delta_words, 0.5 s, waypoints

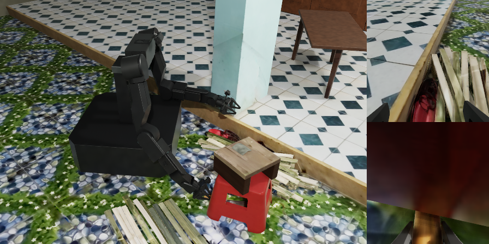R 146 1383 1290, 79 60 -14, -17 0 -99, 26. L 334 1127 1780, 86 18 -49, -49 -1 -87, 69. Base. Camera 1412, 0 56 83, 100 0 0

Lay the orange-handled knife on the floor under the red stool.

R right 2 up 2 near 2 tipaway 0 close 26 L right 0 tipaway 0 open 1 B500500500
